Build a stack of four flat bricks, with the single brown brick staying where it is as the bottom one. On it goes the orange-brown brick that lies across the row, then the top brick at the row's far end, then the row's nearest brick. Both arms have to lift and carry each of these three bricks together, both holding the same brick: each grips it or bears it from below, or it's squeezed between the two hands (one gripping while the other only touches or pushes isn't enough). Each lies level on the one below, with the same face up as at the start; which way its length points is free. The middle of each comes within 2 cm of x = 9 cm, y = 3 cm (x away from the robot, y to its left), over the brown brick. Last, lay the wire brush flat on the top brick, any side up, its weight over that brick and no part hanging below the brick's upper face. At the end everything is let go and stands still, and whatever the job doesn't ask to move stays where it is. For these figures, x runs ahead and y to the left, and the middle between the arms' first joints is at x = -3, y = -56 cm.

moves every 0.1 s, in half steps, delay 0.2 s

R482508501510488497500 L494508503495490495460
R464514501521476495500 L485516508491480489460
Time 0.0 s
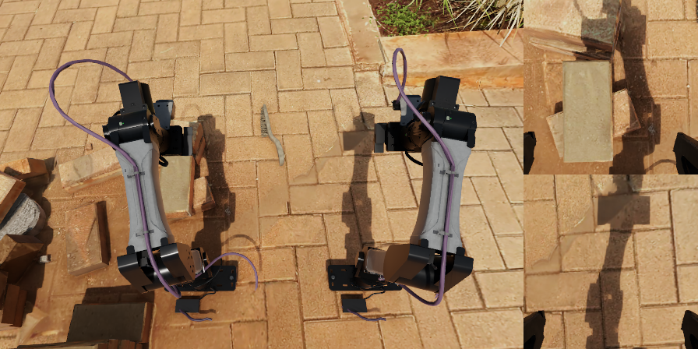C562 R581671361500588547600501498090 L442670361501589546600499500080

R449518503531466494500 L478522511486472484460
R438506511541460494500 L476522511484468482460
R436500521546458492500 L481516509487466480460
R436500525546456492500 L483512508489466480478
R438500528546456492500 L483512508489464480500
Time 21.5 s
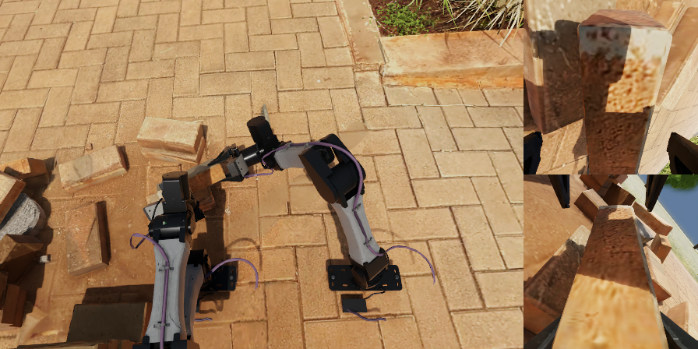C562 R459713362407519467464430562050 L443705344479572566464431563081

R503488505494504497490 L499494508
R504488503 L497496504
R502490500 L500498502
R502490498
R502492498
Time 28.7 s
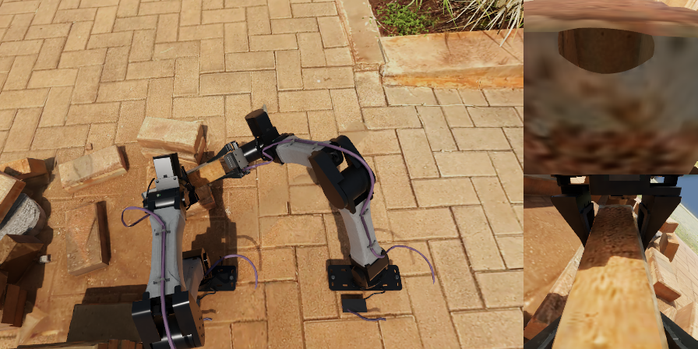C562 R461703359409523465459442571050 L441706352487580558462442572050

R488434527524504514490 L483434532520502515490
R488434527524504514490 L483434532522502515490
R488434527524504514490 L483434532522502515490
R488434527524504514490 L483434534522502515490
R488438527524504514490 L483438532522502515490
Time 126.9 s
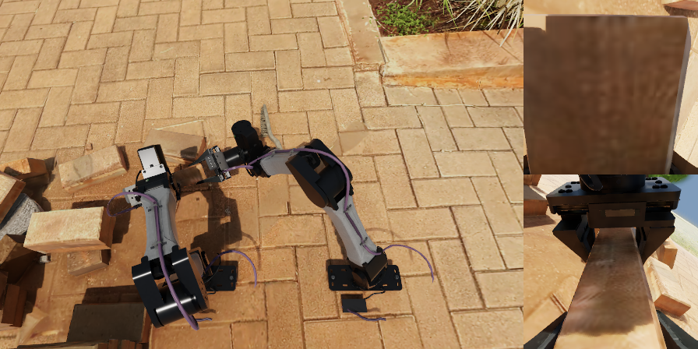C562 R446707358407512465464451579050 L425711353469584544468447579050

R500470468505482511490 L471418577544498516490
R499468476507486511490 L472424571542498516490
R497464481509490511490 L472426567538498515490
R495460491510494512490 L473430561534500515490
R494458499512498512490 L476434555530500514490
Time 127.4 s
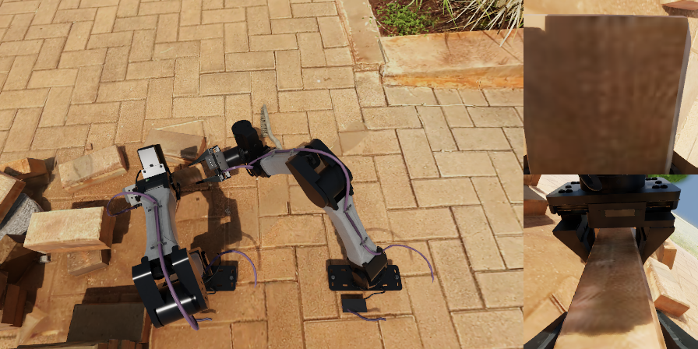C562 R446706358407511465464450579050 L424710354469584545469446578050

R494460499512498512490 L476436553530500514490
R491460505512500512490 L477444545526500514490
R491462509512502512490 L478450541522500513490
R488460512514504512490 L479454535520500513490
R488462512514504512490 L479456535520500513490
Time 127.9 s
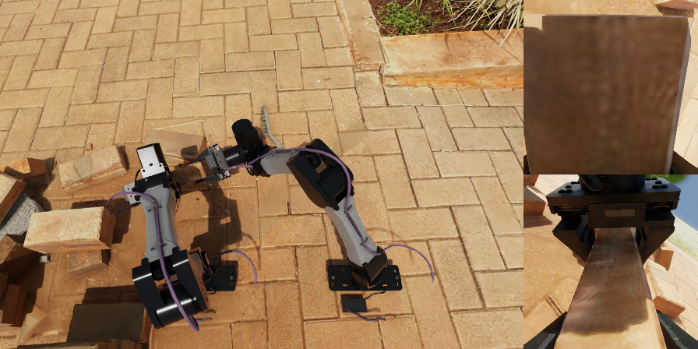C562 R446705359407511466465449579050 L424709354468583546470445578050

R487460518514508512490 L482460530516500512490
R486460524515510510490 L482466526512500512490
R486460528515512510490 L483468522510502512490
R486462526515512510490 L483470522510502512490
R486464526515512510490 L485472522511502510490
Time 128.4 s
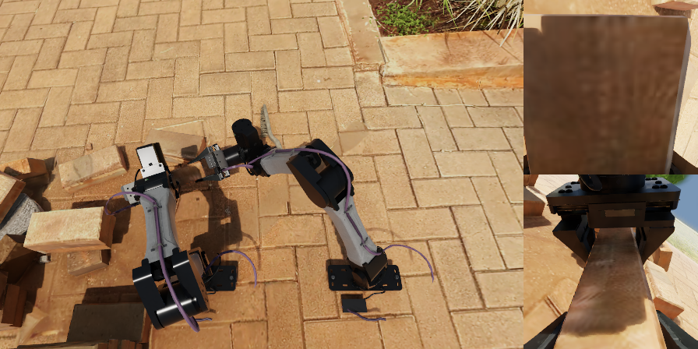C562 R446704359407511466465449578050 L424708354468583546470445578050

R488464527515512510490 L485474522511502510490
R488466527515512510490 L485474522511502510490
R488466527515512510490 L485474522511502510490
R488466527515512510490 L485474522511502510490
R488466525515512510490 L485476520511502510490
R491472521513510508490 L487480518509500509490
R494478515509508507490 L490488513505500507490
R494484511505506505490 L493496507
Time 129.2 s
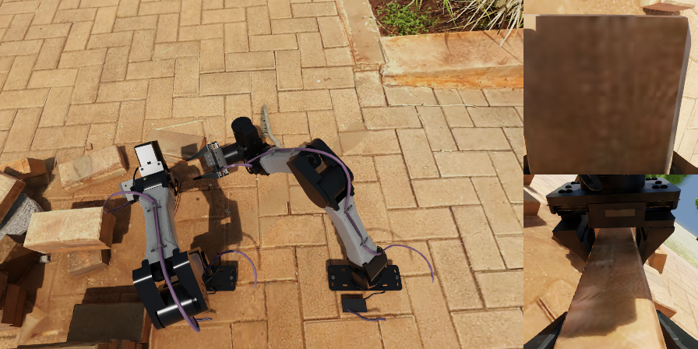C562 R445702360406509467468445577050 L423705356466580550473441576050

R497488510504506503490 L496502501
R497492508 L496504499
R497492506 L496506497
R497492506 L496506497
R490468497506506501490 L489480492502500500490
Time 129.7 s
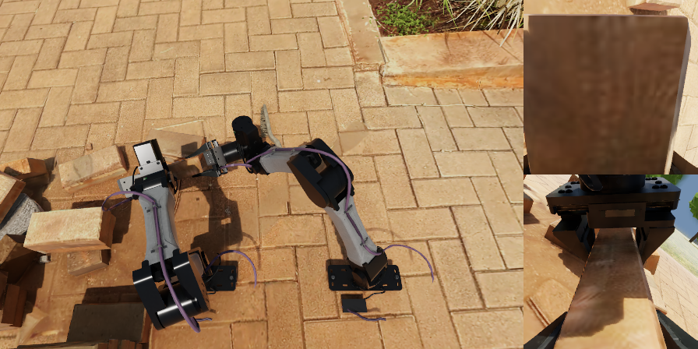C562 R444701361405509469470443576050 L422704358465578552475439575050

R482442487510510503490 L480456487508504501490
R471412478516514504490 L470424482512508502490
R468392471518518504490 L465404475514512504490
R462390466518518504490 L460402470516512502490
R457394464520518505490 L458406470516516500490
R447418462516514502490 L452430469516516498490
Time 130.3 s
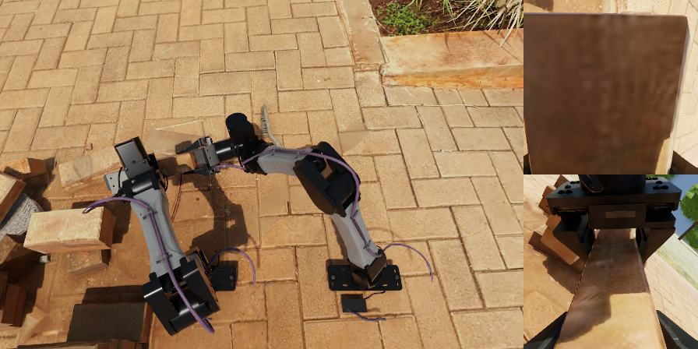C562 R438685356403509479478435573050 L415688355466572560482432571050

R442436466516514502490 L446446470516516498490
R447452474514512504490 L450462481514516498490
R442468480514512504490 L448476485515518496490
R438476483513514506490 L441482490516520498490
R435478485515512508490 L439482491520520499490
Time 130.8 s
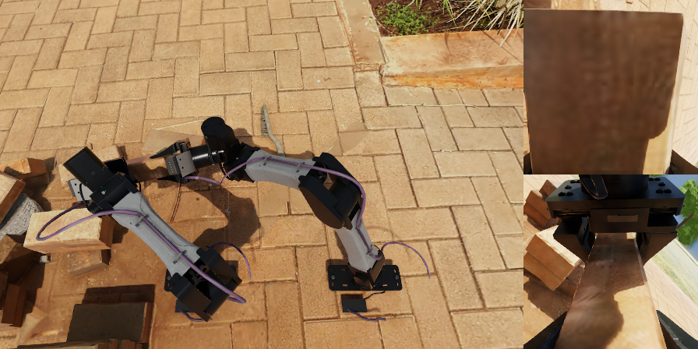C562 R426677346402513484479432570050 L403680345468570563483430569050

R426482483516510512490 L429484488520518503490
R420486483516508514490 L423484487522516503490
R423486485516508514490 L425482487522516505490
R422484483518508517490 L425480487523516505490
R422482483518506517490 L423478485523516505490
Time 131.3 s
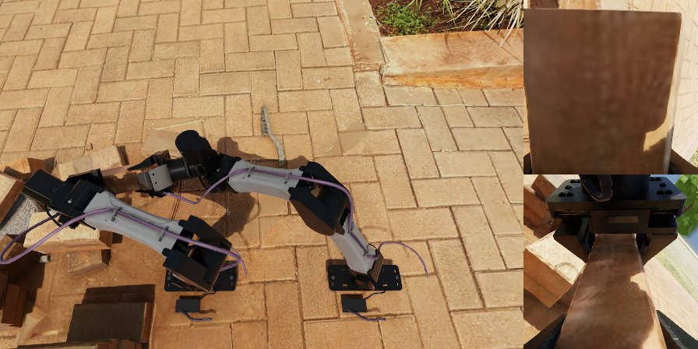C562 R413678338402516488481431569050 L391682339471570566484429569050

R425480485520506517490 L425476487525516506490
R422480483520506517490 L423476485527516506490
R422482481522506517490 L424476483529518506490
R424482483522506517490 L425474485529518506490
R431480486522506517490 L433472489529516506490
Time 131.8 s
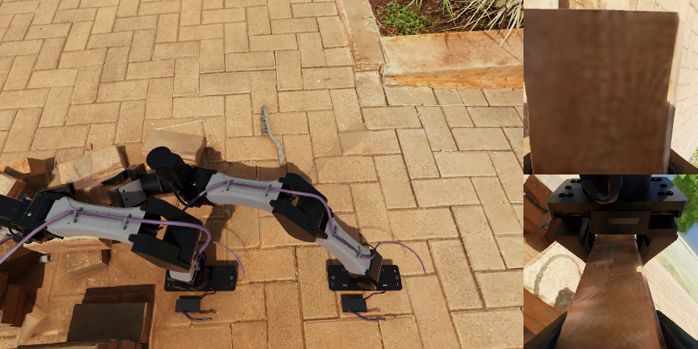C562 R396679329402516492483429568050 L374683331473569568486428568050

R445480492522506517490 L446472494529516506490
R454478500524504517490 L456470500531514506490
R461476503524504517490 L463468503531514506490
R471476508524502517490 L473468506532514504490
R476476511524502517490 L477466509532514504490
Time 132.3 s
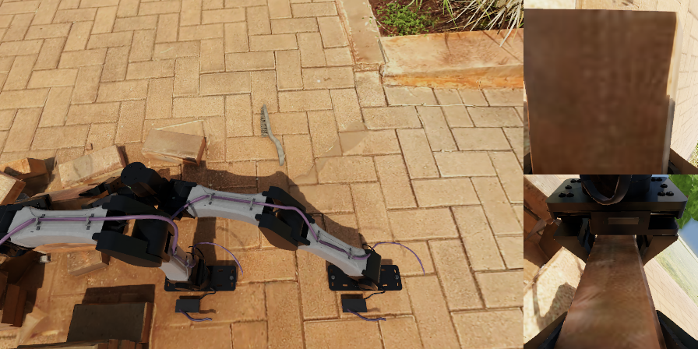C562 R386680324402517495484429568050 L364684326475568569488427568050

R478476511524500519490 L480466511532512504490
R478476513524500519490 L479466509532512504490
R478478511524500519490 L479468509532510504490
R478478511524500517490 L479468507532510504490
R478478511524498517490 L479470507534510505490
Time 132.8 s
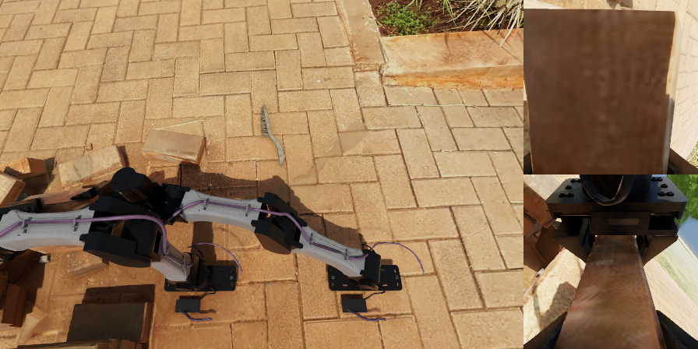C562 R383680322401517497486428568050 L361684325476568569489427568050

R482478514524498517490 L484468510534510505490
R488476516524500517490 L490468513534510505490
R493474519524500517490 L496466518534512505490
R495474520524500519490 L496464518534512505490
R495472522524500519490 L495464520533512507490
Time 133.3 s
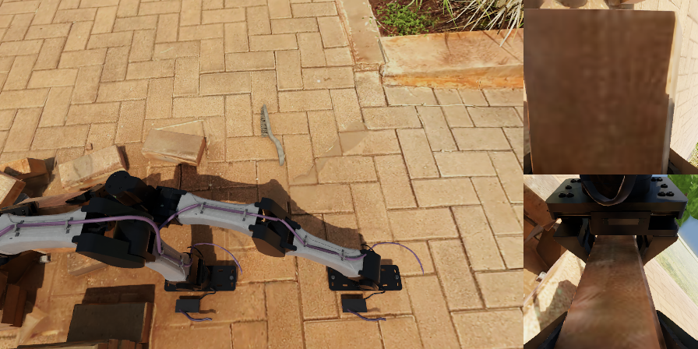C562 R381681321402517496485428568050 L359685324476568569488427567050

R495474522524500519490 L495464520533512507490
R495474522524500519490 L496464518533510507490
R495474522524500519490 L496464518533510507490
R495474522524500519490 L496462518533510507490
R492476525527498522490 L493464523535510507490
R490478529529498524490 L490466527537510509490
R487480533529498524490 L488466529539508512490
R487484537531496527490 L487468533541508512490
R488488541533496527490 L487472535541508512490
